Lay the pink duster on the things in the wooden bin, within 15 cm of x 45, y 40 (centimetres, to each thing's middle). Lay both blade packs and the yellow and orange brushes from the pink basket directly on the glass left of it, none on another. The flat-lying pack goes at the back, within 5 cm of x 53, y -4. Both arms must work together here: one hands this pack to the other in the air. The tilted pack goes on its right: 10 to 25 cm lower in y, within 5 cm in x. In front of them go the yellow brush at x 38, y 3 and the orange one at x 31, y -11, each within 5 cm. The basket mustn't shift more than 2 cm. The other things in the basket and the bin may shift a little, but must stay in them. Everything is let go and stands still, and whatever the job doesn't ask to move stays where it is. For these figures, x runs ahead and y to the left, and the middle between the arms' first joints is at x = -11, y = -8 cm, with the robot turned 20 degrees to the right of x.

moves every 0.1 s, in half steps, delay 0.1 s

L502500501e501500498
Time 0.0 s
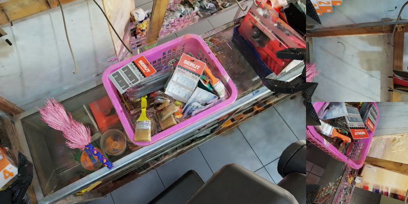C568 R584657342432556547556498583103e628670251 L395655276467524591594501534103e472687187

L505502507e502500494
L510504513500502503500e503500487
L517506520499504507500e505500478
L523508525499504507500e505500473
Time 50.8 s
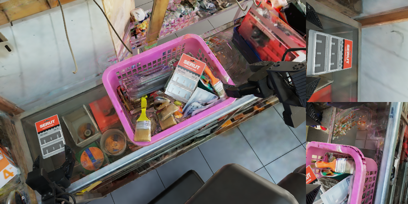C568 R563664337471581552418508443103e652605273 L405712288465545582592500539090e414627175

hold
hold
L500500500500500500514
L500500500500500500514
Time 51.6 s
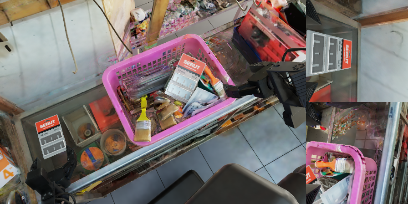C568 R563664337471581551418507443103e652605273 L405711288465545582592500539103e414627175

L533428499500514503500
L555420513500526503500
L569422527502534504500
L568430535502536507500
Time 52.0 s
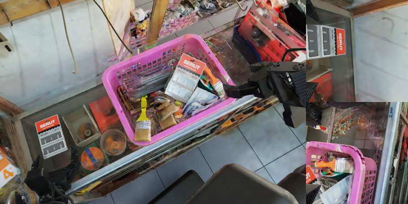C568 R563664337471581551418507443103e652605273 L413701288473547584596502529103e416622166

L562444535500532506500
L559450532500528506500
L550458527500524503500
L553460527500524503500
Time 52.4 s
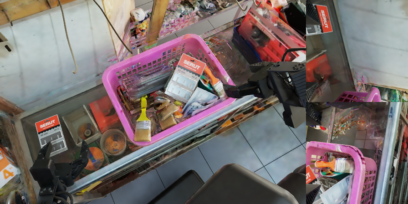C568 R563664337471581551418507443103e652605273 L427690295493547588600505505103e416618164

L557460528500524506500
L562460529502526504500
L563462531502524504500
L563464531502522504500
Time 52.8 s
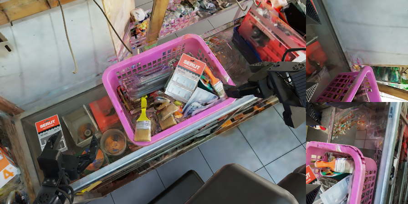C568 R563664337471581551418507443103e652605273 L438683300507547588599508488103e415616167

L569464530503524505500
L542478518503516503500
L544480519503512503500
L556478524505512504500
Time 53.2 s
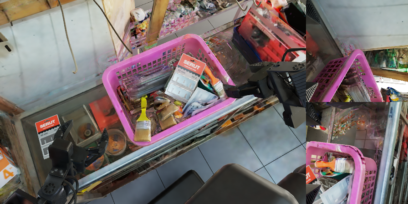C568 R563664337471581551418507443103e652605273 L449678305517546587597511476103e413613174

L570472532507516504500
L547484519504512501500
L545488518504508501500
L556486524507508504500
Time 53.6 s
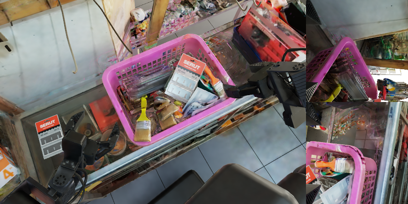C568 R563664337471581551418507443103e652605273 L458673310522542588594514469103e412611181

L573482529510510503500
L551492517504508501500
L552496516503506500500
L559490524506504502500
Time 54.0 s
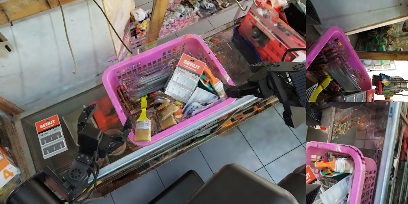C568 R563664337471581551418507443103e652605273 L468670315525538589593517466103e412611190

L574488527507508501500
L551494515503506500500
L547496516503504500500
L557492523
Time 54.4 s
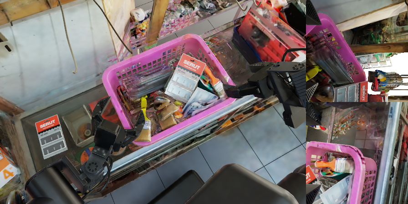C568 R563664337471581551418507443103e652605273 L479668319527535590591519464103e412611200

L576490528503504500500
L551494517
L549496516
L557494523501502498500
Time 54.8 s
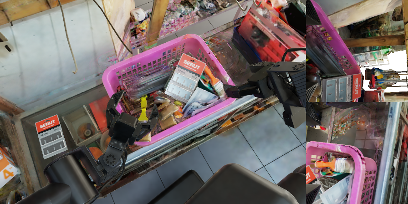C568 R563664337471581551418507443103e652605273 L489666324528533590591520464103e415611211

L577490527503506500500
L548496515
L548494515
L555496521498500499500
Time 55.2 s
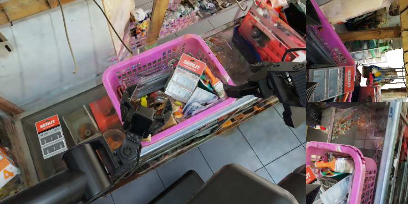C568 R563664337471581551418507443103e652605273 L500664328530532590591520463103e419611221

L578490525
L551496515
L551496515
L554496523500500497500
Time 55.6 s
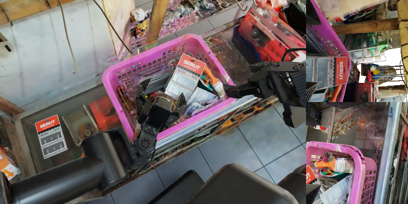C568 R563664337471581551418507443103e652605273 L510663332531532590591519462103e423611230

L570492523
L548496515
L538502514
L531508519
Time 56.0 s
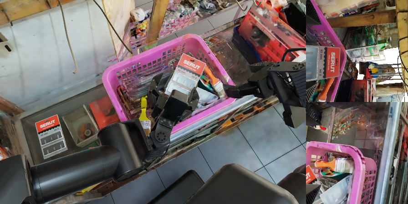C568 R563664337471581551418507443103e652605273 L520662336531532590591518463103e430612239

L530510518
L524508515
L519506511
L516506509e509520508
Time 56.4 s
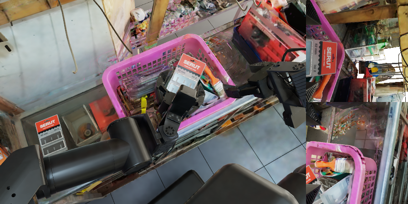C568 R563664337471581551418507443103e652605273 L525663339531532590591518462103e434613243

L513506506e506522505
L512506508
L512504508
L512504508
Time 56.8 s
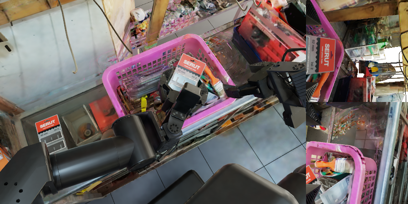C568 R563664337471581551418507443103e652605273 L528664341531532590591518462103e436616245

L507504504
L504502501e498512499
L500502500e497510497
hold
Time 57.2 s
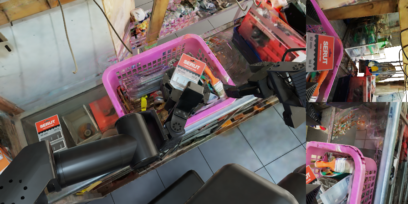C568 R563664337471581551418507443103e652605273 L530664342531532590591519462103e437617246

L494502500
L496502502
hold
hold
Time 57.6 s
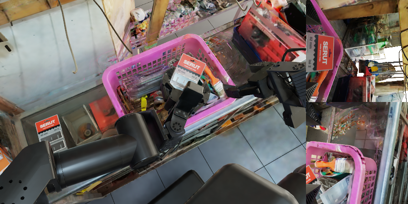C568 R563664337471581551418507443103e652605273 L529664342531532590591518462103e437618246

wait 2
L502512510498500499500
L504522520
L507524522
L511520518
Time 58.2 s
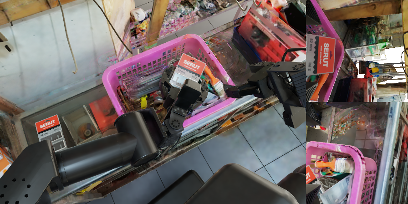C568 R563664337471581551418507443103e652605273 L529666345530532590591518463103e438620246

L510516513e509528502
L509512511e506528500
L508510509
L506510511
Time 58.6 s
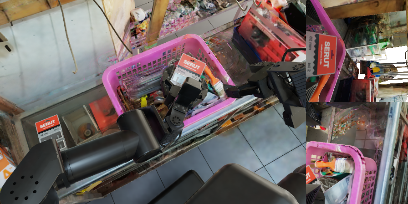C568 R563664337471581551418507443103e652605273 L530670348530532590591518463103e440624247

L509510508
L509508508
L507506504e501516498
L507500501e500514497
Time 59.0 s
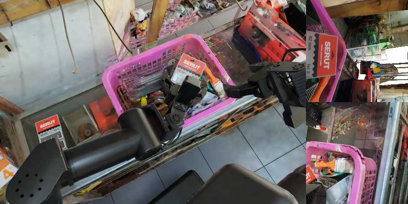C568 R563664337471581551418507443103e652605273 L530671350530532590591518463103e441625248

L504500498
hold
hold
hold
L503498500498502499469
